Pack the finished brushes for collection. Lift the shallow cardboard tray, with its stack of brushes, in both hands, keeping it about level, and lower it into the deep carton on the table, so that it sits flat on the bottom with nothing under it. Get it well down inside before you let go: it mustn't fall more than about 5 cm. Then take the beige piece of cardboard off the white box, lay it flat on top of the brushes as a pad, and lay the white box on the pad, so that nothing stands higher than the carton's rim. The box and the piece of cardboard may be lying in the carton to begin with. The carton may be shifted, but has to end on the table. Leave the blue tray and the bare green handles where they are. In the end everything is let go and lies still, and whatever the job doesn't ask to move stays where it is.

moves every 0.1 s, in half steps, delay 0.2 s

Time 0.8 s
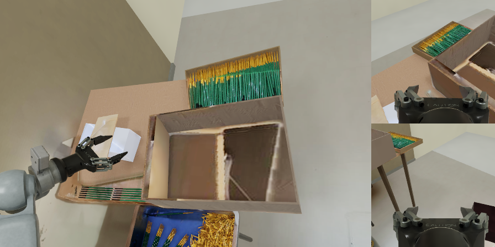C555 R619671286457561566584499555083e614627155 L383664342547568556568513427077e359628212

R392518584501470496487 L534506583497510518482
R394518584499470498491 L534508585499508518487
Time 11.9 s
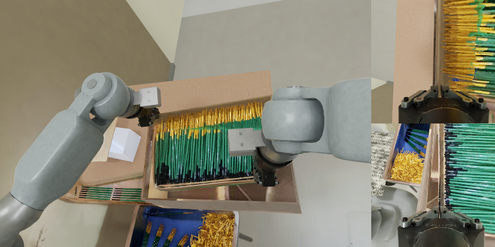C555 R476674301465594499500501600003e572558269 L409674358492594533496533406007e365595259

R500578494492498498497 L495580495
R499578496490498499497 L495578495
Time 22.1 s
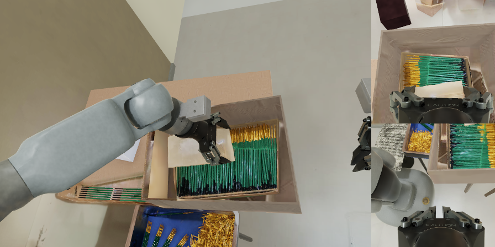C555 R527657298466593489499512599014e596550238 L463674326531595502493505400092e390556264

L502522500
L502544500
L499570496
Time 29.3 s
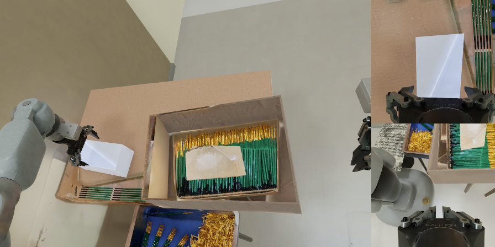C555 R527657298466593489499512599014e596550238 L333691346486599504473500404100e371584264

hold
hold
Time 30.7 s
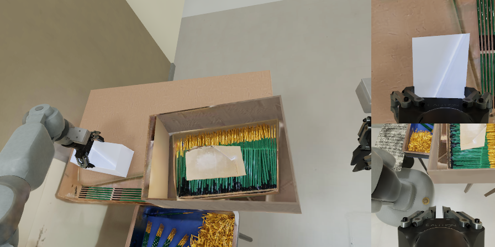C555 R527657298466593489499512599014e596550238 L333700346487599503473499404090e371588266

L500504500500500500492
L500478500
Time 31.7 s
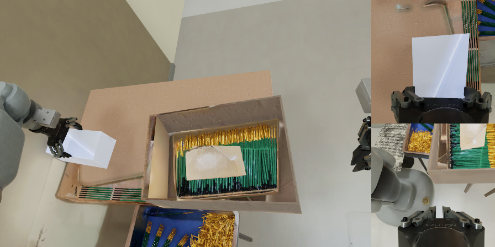C555 R527657298466593489499512599014e596550238 L334665345487599503475499403089e371578259

L554462497504496501490
L597486485502496500490e517450467
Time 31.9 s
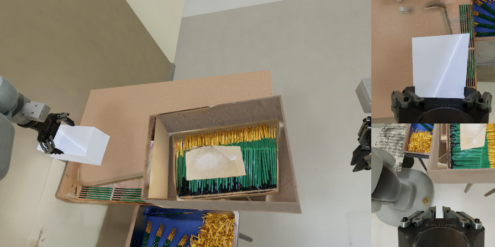C555 R527657298466593489499512599014e596550238 L335658345487599504477500403089e372575258

L625494478500494502490e527436468
L643496475500496502490
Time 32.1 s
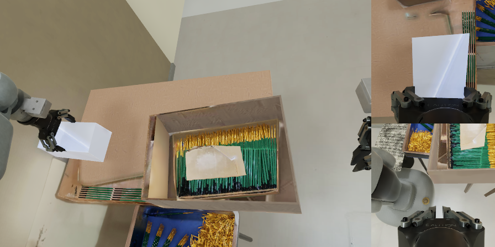C555 R527657298466593489499512599014e596550238 L344657344487599504480502402089e373570254

L647502474500496500490
L649498474500496500490
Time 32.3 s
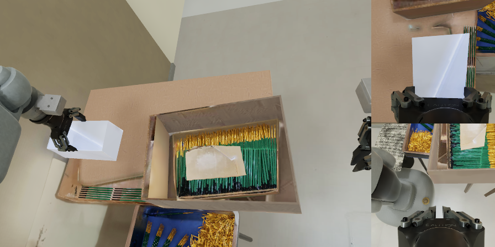C555 R527657298466593489499512599014e596550238 L358656342486599504483502401089e376565251

L650496477501496502504e545446495
L650494480501496502500e551444503
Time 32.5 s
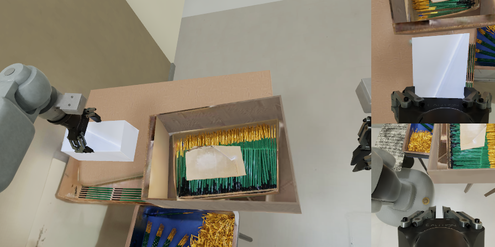C555 R527657298466593489499512599014e596550238 L373657338486599503487501401089e379560250

L647494476501496502490
L649498476502496500490
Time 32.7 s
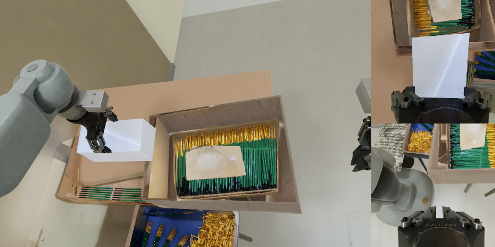C555 R527657298466593489499512599014e596550238 L388657336485599504490502401089e383556250

L649496476502498500490
L644496479501498502504
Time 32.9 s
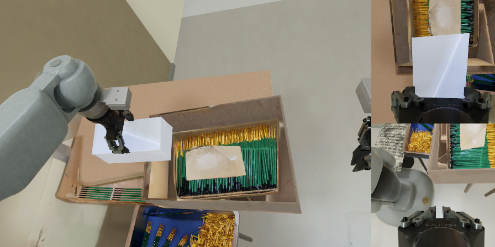C555 R527657298466593489499512599014e596550238 L403657334485599504494503400089e387552251

L642496478501496502500
L622500482502498500490e569464528
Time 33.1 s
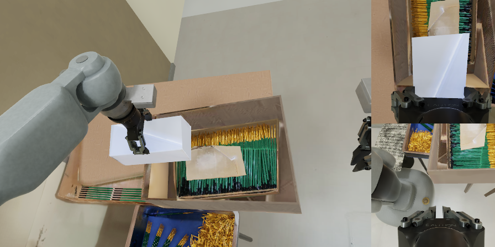C555 R527657298466593489499512599014e596550238 L417657331484599504496503400089e392549254

L605504486502500500490e570464524
L577512491
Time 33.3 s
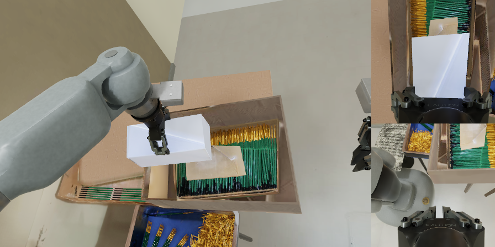C555 R527657298466593489499512599014e596550238 L431657329484599504498503400089e399545257

L564520492500502500504
L536512497e532490512
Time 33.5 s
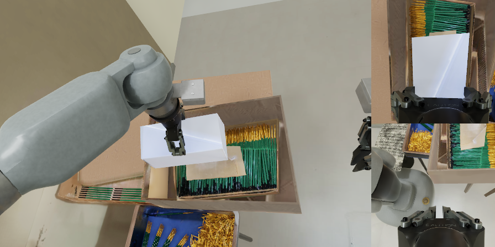C555 R527657298466593489499512599014e596550238 L439659328483598504499504400089e404543260

L516500500500502498490e523488498
L503494505
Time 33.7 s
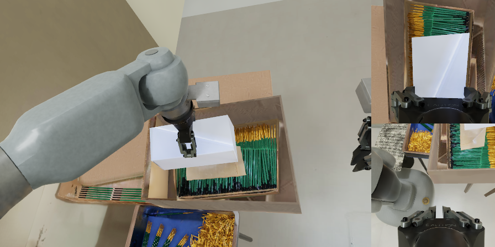C555 R527657298466593489499512599014e596550238 L443661327483599503499503400089e407542261

L505494503
L507494504
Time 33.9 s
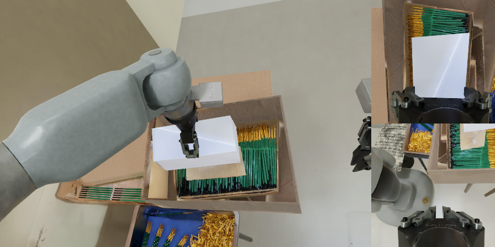C555 R527657298466593489499512599014e596550238 L442661327483599504499504400089e409542261

L507494504
L505494503
L503496503
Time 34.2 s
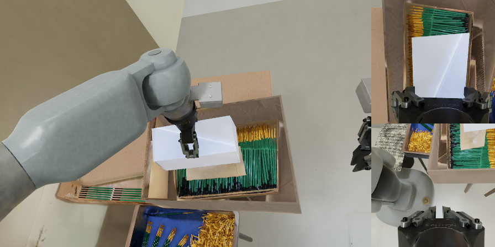C555 R527657298466593489499512599014e596550238 L443661327483599504499504400089e409542261

L501498502502500500504
L502500500500500500490
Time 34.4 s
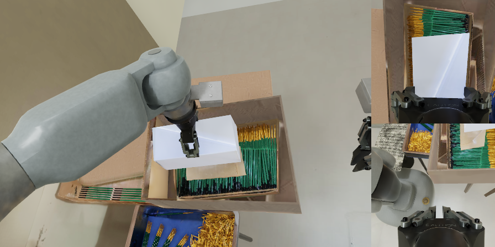C555 R527657298466593489499512599014e596550238 L443660327484599504499504400089e409542261

L500500500500500500493
L500500500500500500493
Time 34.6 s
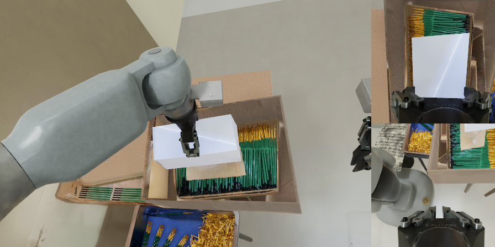C555 R527657298466593489499512599014e596550238 L443660327484599504499504400089e409542261

L500528500500500500493
L500556500
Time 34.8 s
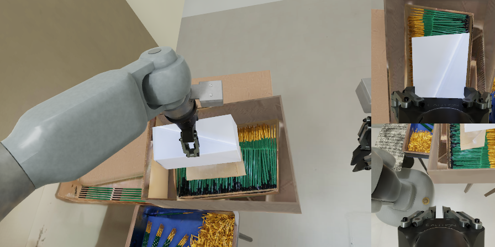C555 R527657298466593489499512599014e596550238 L443660327484599504499504400089e409542262

L500584492e525510541
L502592492e534512546
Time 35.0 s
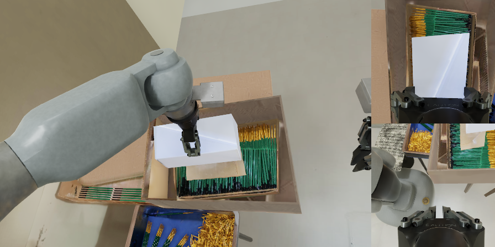C555 R527657298466593489499512599014e596550238 L443666328484599505499505400089e409543264

L494586492
L496574491
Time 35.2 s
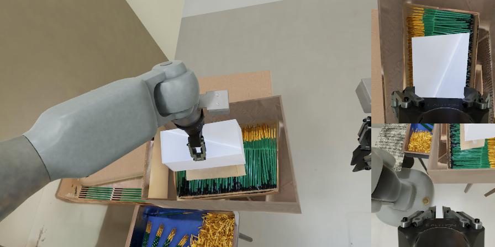C555 R527657298466593489499512599014e596550238 L444675328484599505499505400089e411545269

L498556493e531508531
L500544494e546498522
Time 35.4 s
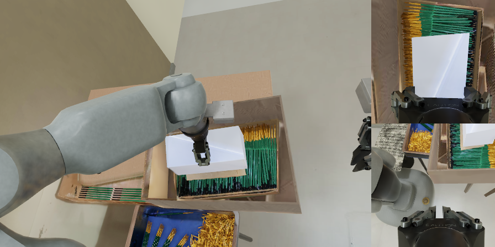C555 R527657298466593489499512599014e596550238 L443683328484599505498505400089e413546273

L494528499
L493520496
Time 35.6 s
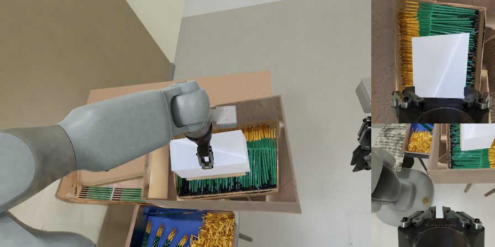C555 R527657298466593489499512599014e596550238 L444687328484599505498505400089e416547276

L497510497500500502514e543486501
L499504498500500502512e555478495
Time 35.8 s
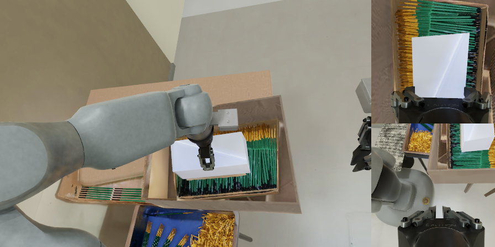C555 R527657298466593489499512599014e596550238 L444689327484599505498504400089e420547277

L494498500500500502509
L494500499
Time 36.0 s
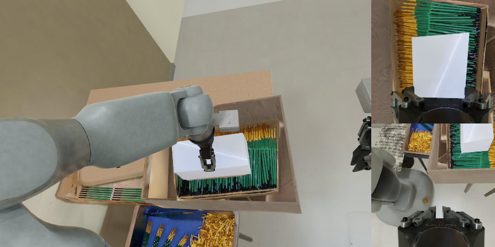C555 R527657298466593489499512599014e596550238 L444689327483599505498504400098e423545277

L497502497
L497502497
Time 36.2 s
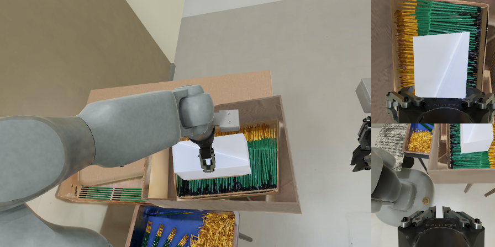C555 R527657298466593489499512599014e596550238 L444689327483599504498504400100e425545277

L497502497
hold
hold
